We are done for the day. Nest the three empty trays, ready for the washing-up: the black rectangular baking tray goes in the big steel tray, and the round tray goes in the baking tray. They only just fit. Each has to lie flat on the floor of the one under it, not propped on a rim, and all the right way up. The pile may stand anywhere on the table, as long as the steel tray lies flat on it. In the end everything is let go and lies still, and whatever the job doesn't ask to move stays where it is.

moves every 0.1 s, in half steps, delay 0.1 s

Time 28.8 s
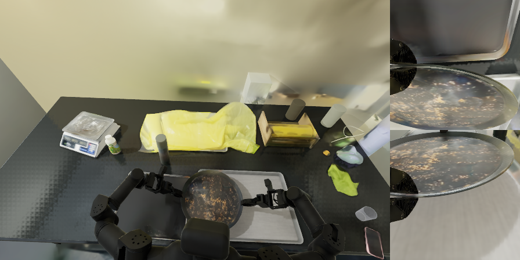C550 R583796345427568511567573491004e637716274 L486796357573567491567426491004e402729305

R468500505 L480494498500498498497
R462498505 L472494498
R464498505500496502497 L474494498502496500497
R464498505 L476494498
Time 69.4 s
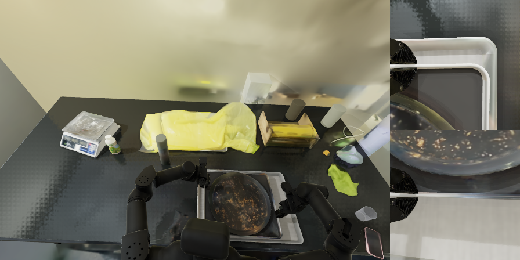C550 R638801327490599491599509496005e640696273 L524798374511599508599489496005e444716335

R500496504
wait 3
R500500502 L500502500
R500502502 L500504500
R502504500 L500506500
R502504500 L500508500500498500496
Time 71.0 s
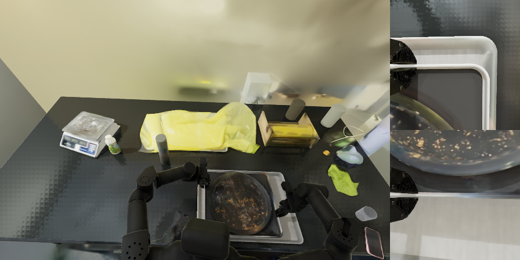C550 R639801329491599492600509497005e640696274 L524800375510599509599490497005e445717334

R502508496e498490506 L502508498
R504504496 L502506498
R502504498 L502506498
R502504498 L502508498
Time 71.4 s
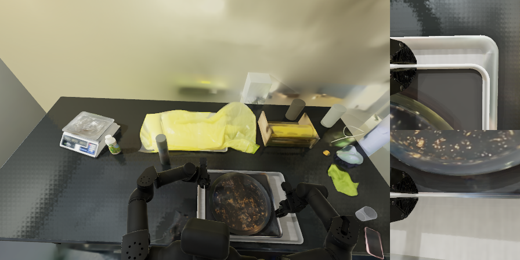C550 R639802328490599492600509496005e640695275 L525801374510599509599490497005e445718334

R502506498 L502508500
R500506498 L500506498
R500506498 L500506498
R500508496 L500506498
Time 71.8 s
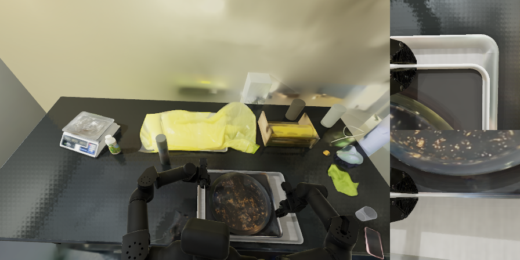C550 R639803329491599492600509497005e640695275 L525802375510599509599490497005e446718334

R500508496 L500508498
R500508496 L500508498
R500510496 L500508498
R500510496 L500508498
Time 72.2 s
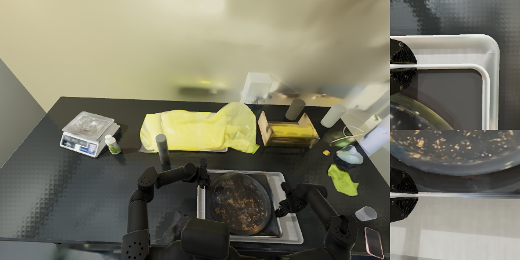C550 R639804329491599492600509497005e640696275 L525803375510599509599490497005e446718334

R502508496 L500508496
R502508496 L500508498
R500510496 L500508498
R500510496e498492506 L500508498
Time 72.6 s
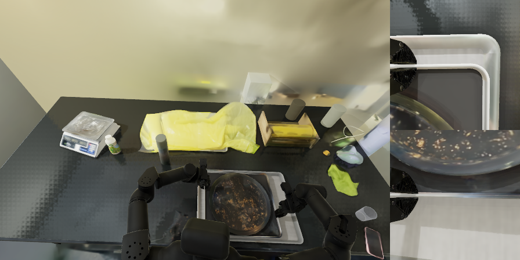C550 R639805329490599492600509497005e640696276 L525804375510599509599490497005e446719334

R502508496e498490506 L502508496
R504506496 L502506498
R502506496 L502506498
R502506496 L502506498
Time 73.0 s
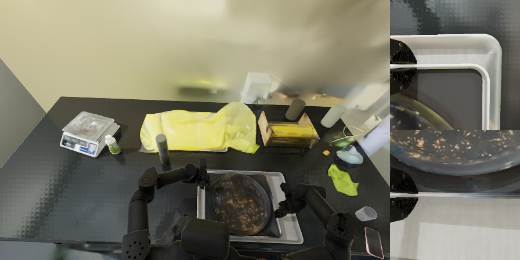C550 R639806329490599492599509496005e639695276 L525805375510599509599490497005e446719334

R502508496 L500506498
R500508496 L500506498
R500508496 L500506498
R502508496 L500506498
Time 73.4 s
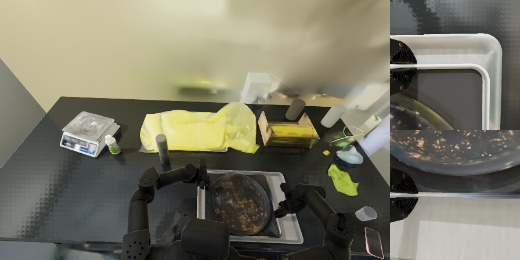C550 R639806329490599492600509497005e639695276 L525806375510599509599490497005e447719334

R502508496 L502508498
R502508494 L502508496
R502508494 L500506496
R500510496 L500506498
